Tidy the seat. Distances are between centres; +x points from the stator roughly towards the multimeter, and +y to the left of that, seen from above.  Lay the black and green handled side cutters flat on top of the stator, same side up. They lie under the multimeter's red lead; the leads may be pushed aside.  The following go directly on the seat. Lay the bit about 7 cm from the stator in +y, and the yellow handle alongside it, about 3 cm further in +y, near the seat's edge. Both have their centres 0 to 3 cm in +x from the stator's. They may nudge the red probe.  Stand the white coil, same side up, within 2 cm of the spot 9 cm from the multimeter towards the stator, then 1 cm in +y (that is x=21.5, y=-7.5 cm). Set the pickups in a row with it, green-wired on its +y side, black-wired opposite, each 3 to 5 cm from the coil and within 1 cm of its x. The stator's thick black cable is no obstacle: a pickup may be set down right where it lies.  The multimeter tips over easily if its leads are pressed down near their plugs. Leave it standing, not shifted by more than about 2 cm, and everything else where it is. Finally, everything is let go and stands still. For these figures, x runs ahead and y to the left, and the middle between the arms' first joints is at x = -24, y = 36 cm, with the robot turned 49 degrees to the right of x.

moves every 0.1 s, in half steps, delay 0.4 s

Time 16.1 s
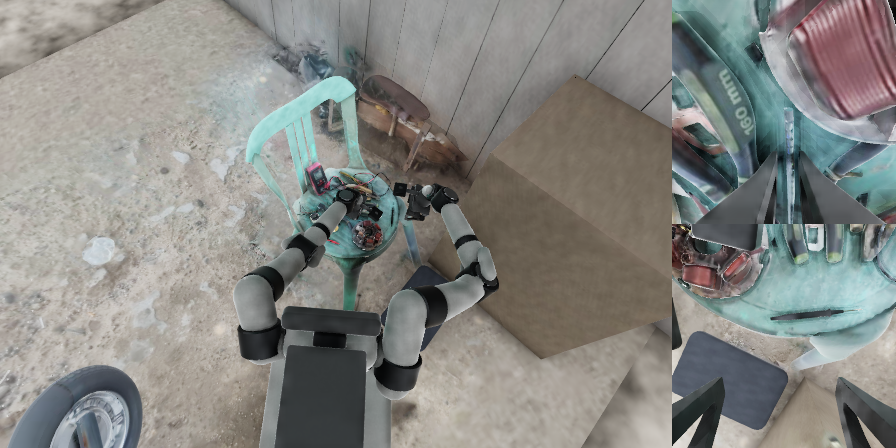C562 R568801424467594509523499597069e591729332 L521829434503600503455503411013e479744357

hold
L498500502500500500495
L500500502500500500495
L498502500500500500495
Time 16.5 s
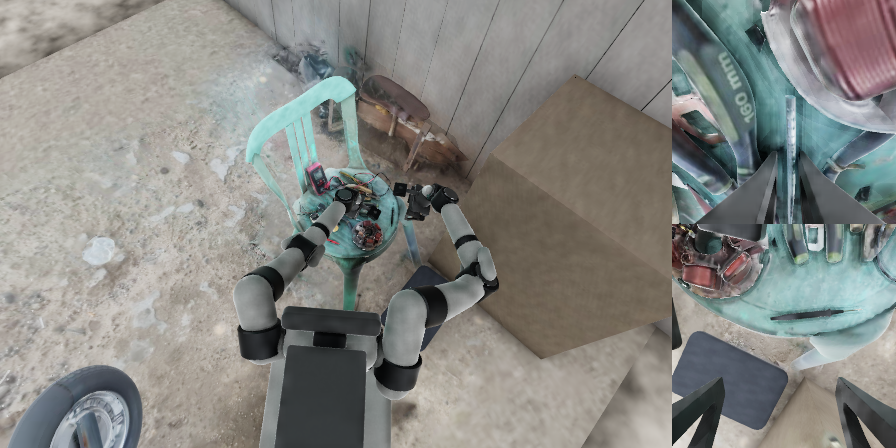C562 R568801424467594509523499597069e591729332 L519830434502600503456504410013e479744357

hold
hold
hold
hold
hold
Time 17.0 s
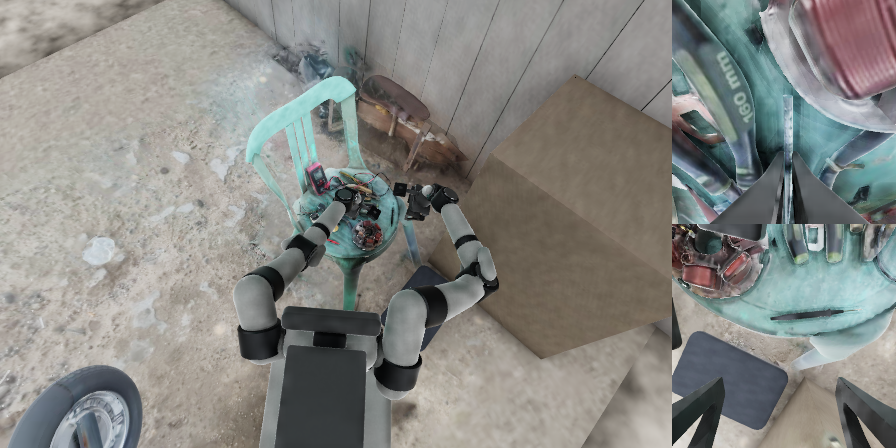C562 R568801424467594509523499597069e591729332 L520830434502600502456503410005e479744357

hold
hold
hold
L492496501
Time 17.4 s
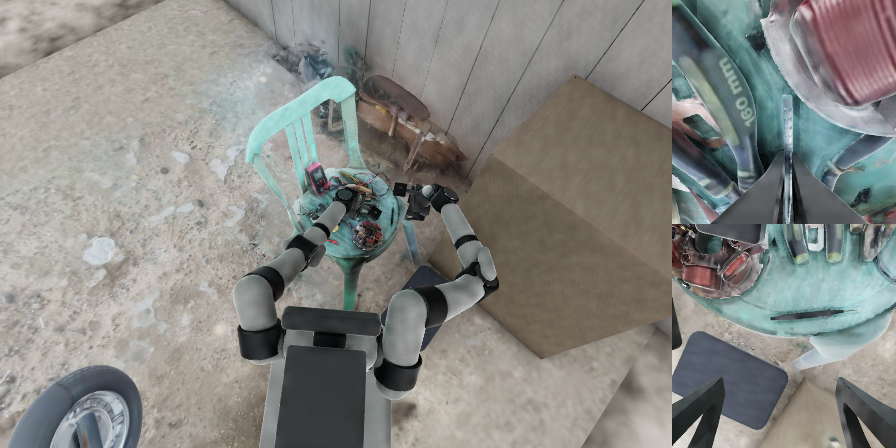C562 R568801424467594509523499597069e591729332 L520830434502600503455504411004e479744358

L488490503
L484482505500498494500
L486474507501496486500
L487470509500496478500
L481468513500496474500
L483472511500496474500e428516501
L492476505500498476500e438524496
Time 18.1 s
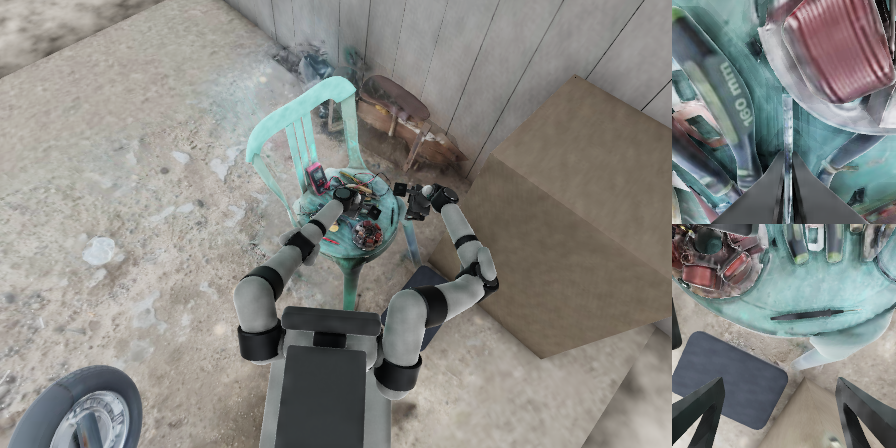C562 R568801424467594509523499597069e591729332 L521827432510599501455506411004e474741359

L506482496498498476500
L509488489496500478500
L533486480497500488500
L552482472
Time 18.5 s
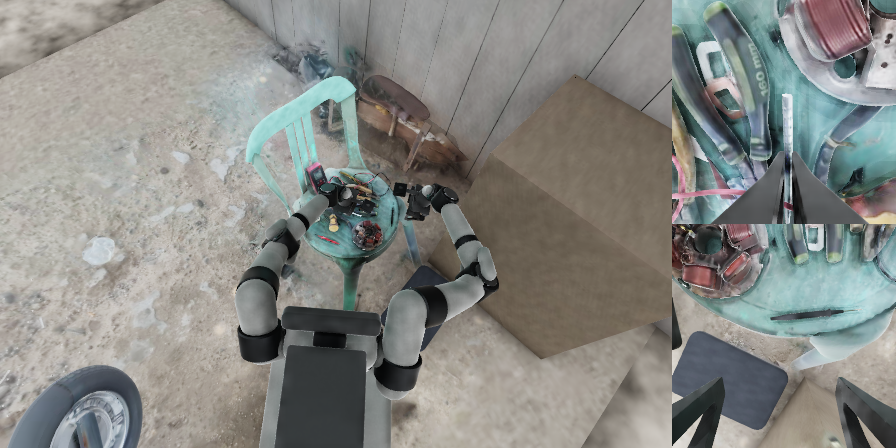C562 R568801424467594509523499597069e591729332 L519822435526597502459513410004e465739360

L559480462502506502500
L555478458506510502500
L520484446511516509500
L480490443515520515500
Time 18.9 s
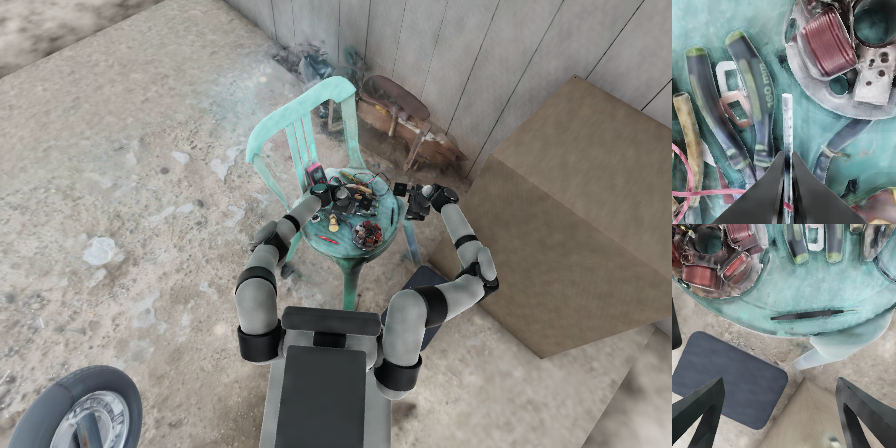C562 R568801424467594509523499597069e591729332 L523819431536593501463515409004e458741359

L457492433520528521500
L449492426524532524500
L457494429524532522500
L462496443521528519500
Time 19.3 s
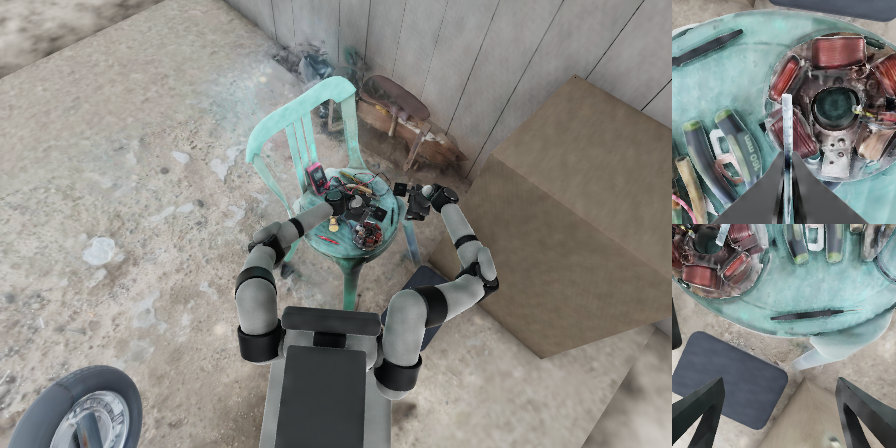C562 R568801424467594509523499597069e591729332 L531816421534594502453518414004e454741358

L473522464515518513500
L484544477511512509500
L495552490506504506500
L501552492
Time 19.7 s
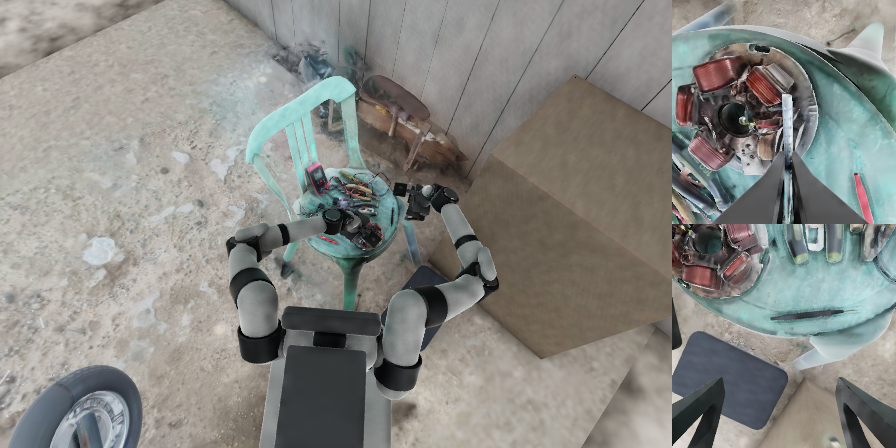C562 R568801424467594509523499597069e591729332 L524816405521597508432521429004e442736355

L510534499
L508522499
L506516498
L506514498
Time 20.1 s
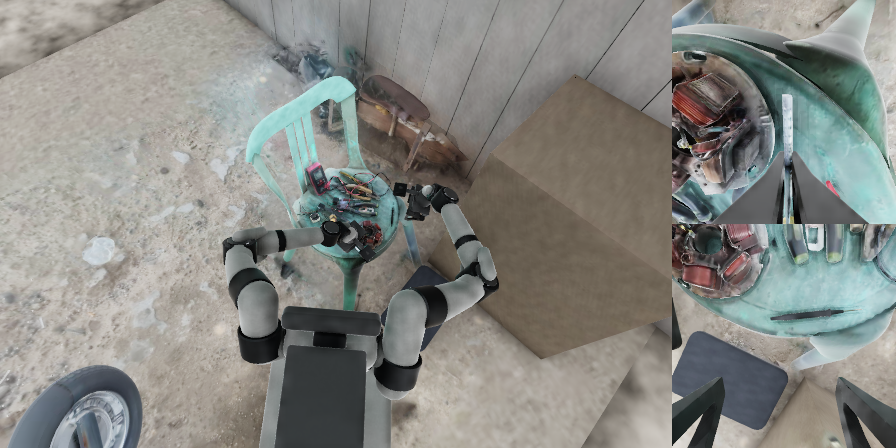C562 R568801424467594509523499597069e591729332 L520825400516598513427521435004e440737354

L506508498
L506504500
L506500500
L506502500
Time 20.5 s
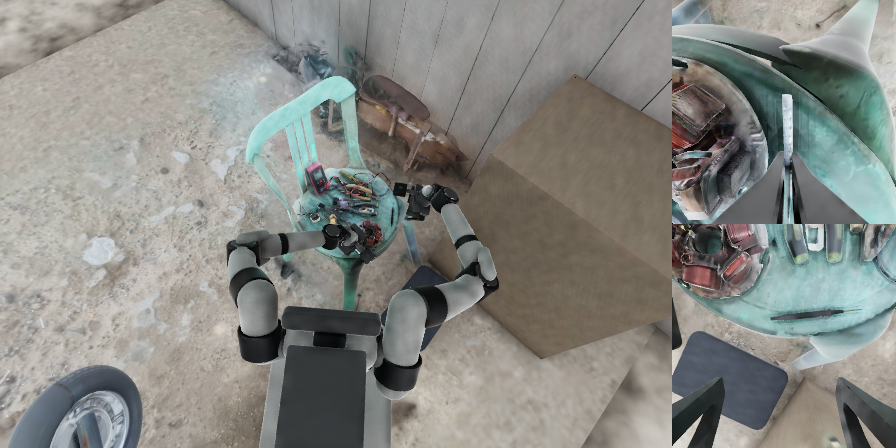C562 R568801424467594509523499597069e591729332 L521828400516598513428521434004e442739354

L504500500
L504500500
L504500500
L504500502
L504500502
L504500500
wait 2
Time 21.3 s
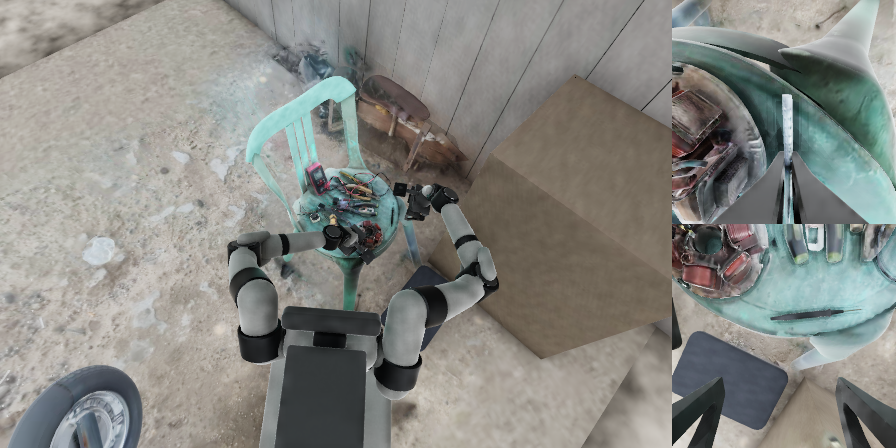C562 R568801424467594509523499597069e591729332 L521828400516598514427521435004e442740354

L502502500500502500507
L502502500500502500507
L502500500500502500505
hold
hold
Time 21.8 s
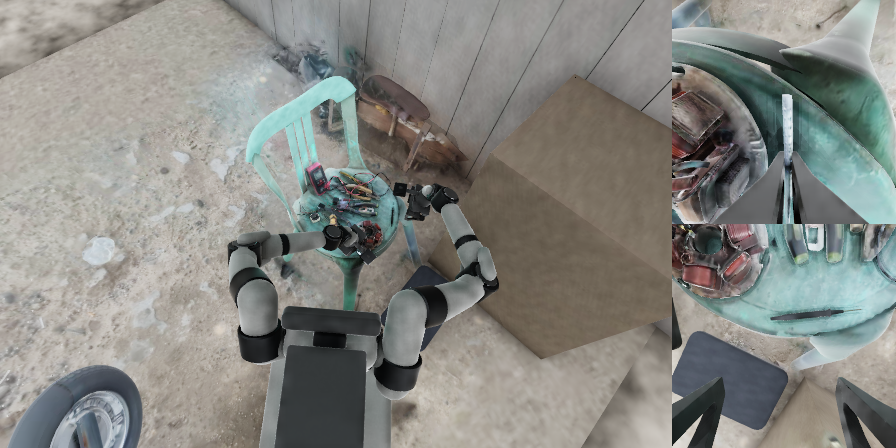C562 R568801424467594509523499597069e591729332 L521828400516598513427521435005e442740354

hold
L498492506
L496482506
L492478507
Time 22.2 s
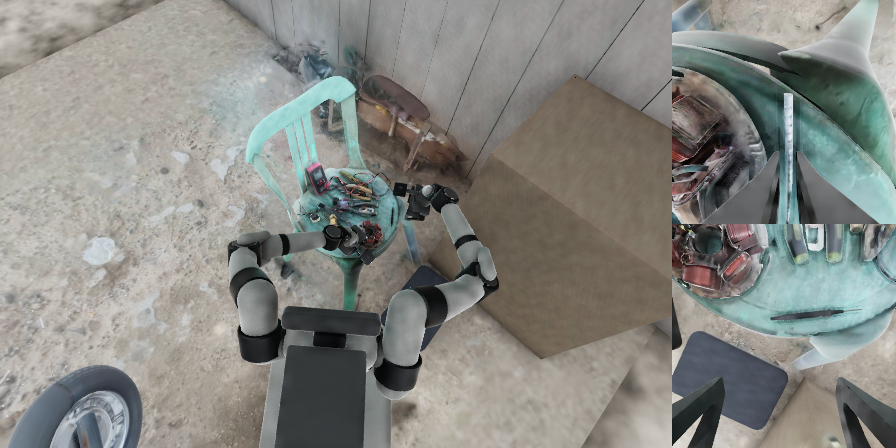C562 R568801424467594509523499597069e591729332 L521829400516598513427521435010e442740354

L493472509
L490468507
L492464501
L485454511500508504500
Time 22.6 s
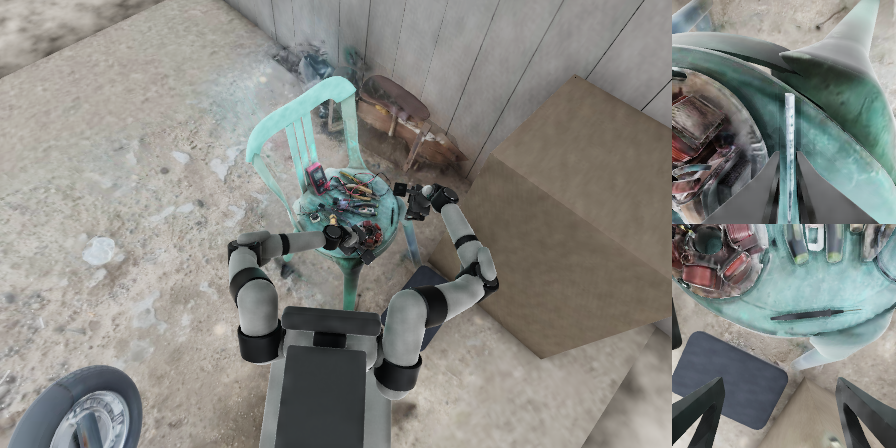C562 R568801424467594509523499597069e591729332 L522827400517598514426522436010e442739354

L476448522501516508500
L465462539501524512500
L459480545503528514500
L449498550503534518500
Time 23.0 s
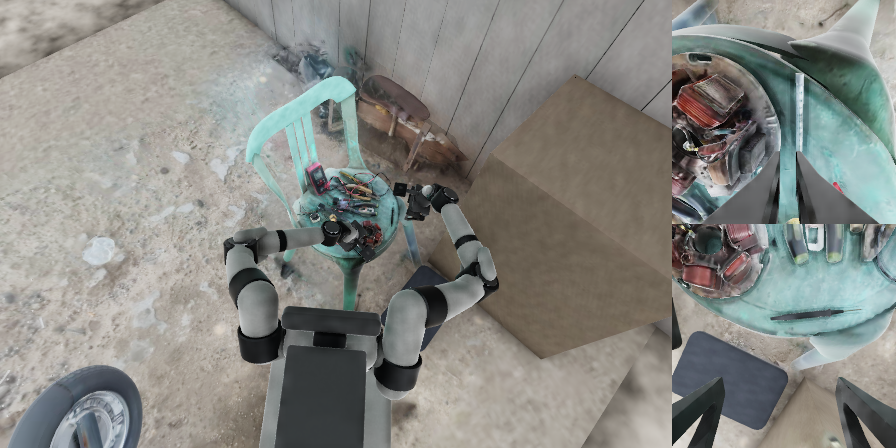C562 R568801424467594509523499597069e591729332 L521820402517598514424522439010e440735355

L452500552503538520500
L456500553503538520500
L464494555505540518500
L471496544505532514500
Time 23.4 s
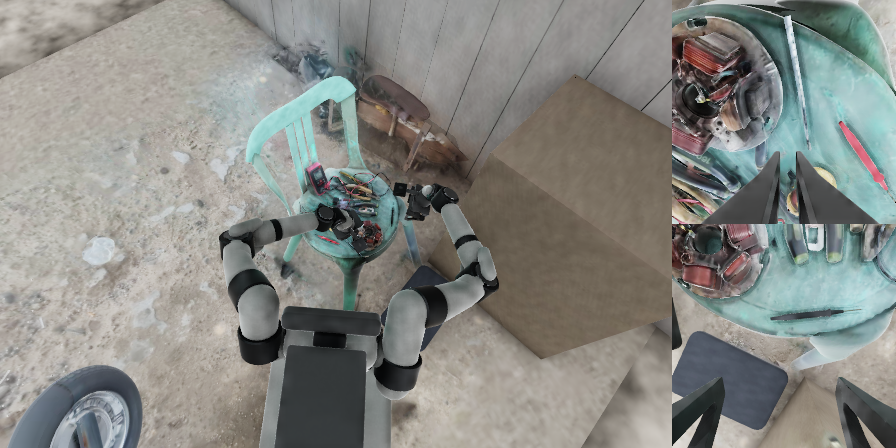C562 R568801424467594509523499597069e591729332 L513816409512599512411516457010e440729356

L479498536503526510500
L490498523502518506500
L495496516502512504500
L501496508500506502500
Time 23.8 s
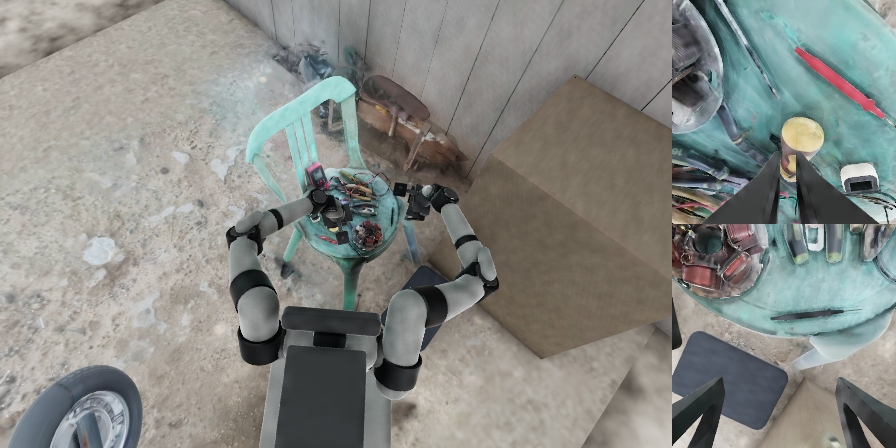C562 R568801424467594509523499597069e591729332 L504816419503599512402505479010e445727358

L502496506
L502496504
L500496504
L500496504
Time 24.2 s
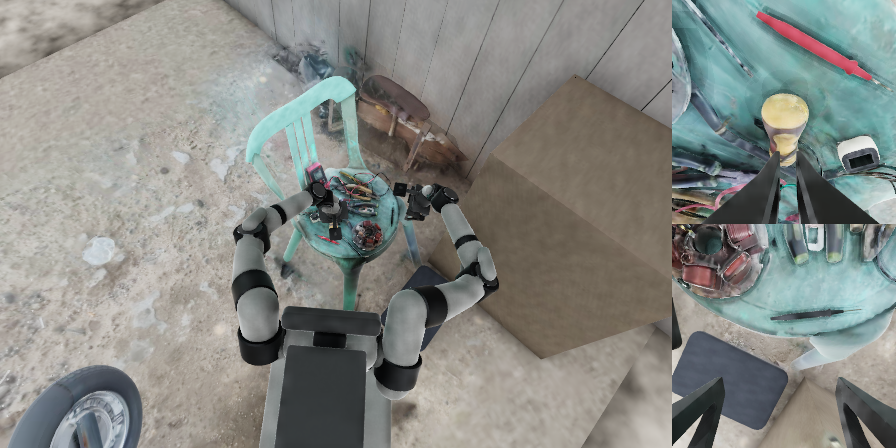C562 R568801424467594509523499597069e591729332 L501817422500599513400501491010e449727359

L500496504
L500496502
L500496504
L500496504
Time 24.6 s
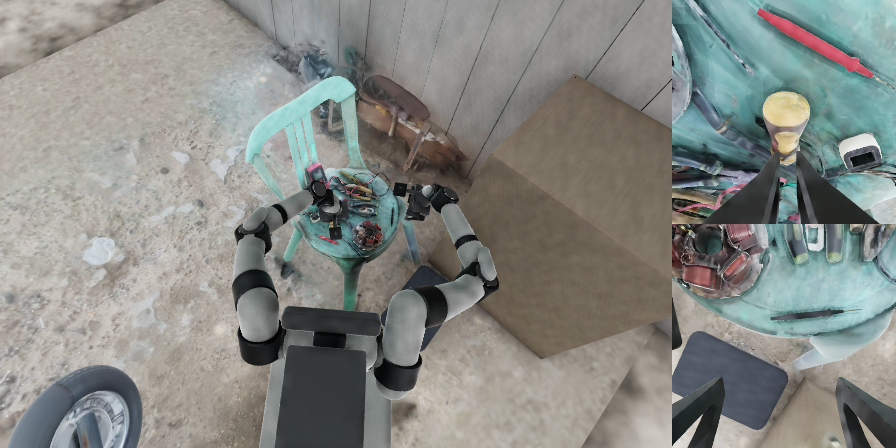C562 R568801424467594509523499597069e591729332 L502817423500599513400501491010e450727359

L500496502
L500496502
L500496502
L498496504
L498504504502500500540
L500514504502500500540
L504528502500500500531
L506534500500500500511
L508534497
L506526498
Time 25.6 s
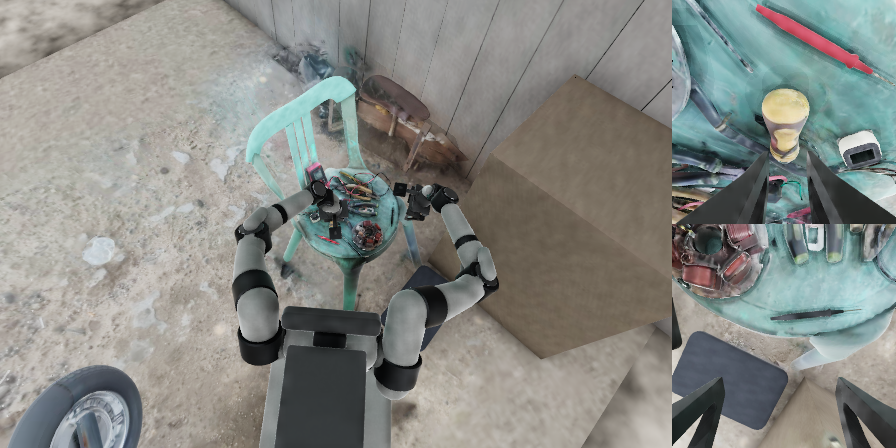C562 R568801424467594509523499597069e591729332 L502817423499599514400500491033e450727359

L504520500
L504516498
L504514498
L504510500
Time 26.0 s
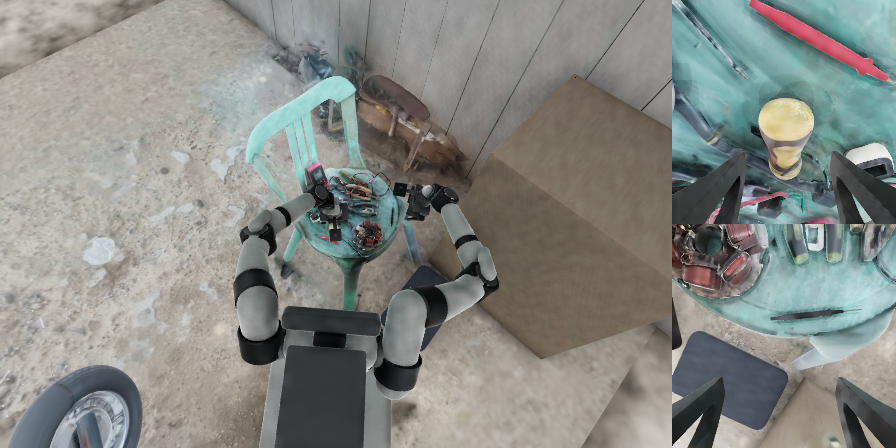C562 R568801424467594509523499597069e591729332 L502822424499599515400500492053e453730360

L502510500
L502512498
L504514498
L502510498
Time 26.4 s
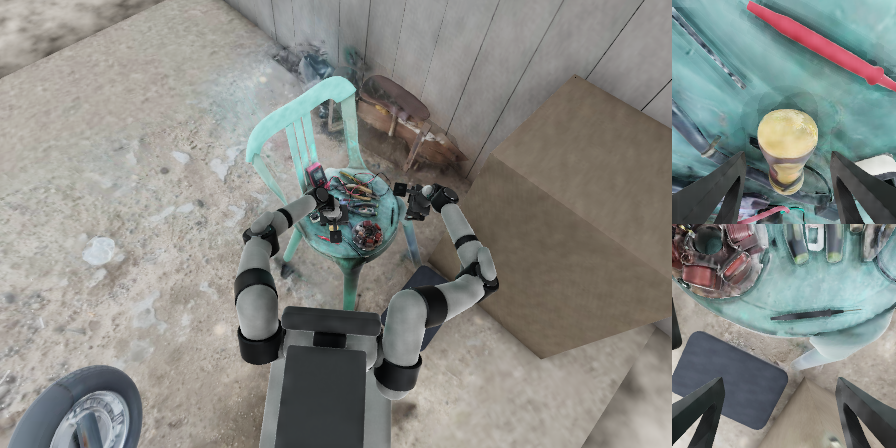C562 R568801424467594509523499597069e591729332 L502825424499599515400500491053e454731360

L504504498
L504502500
hold
hold
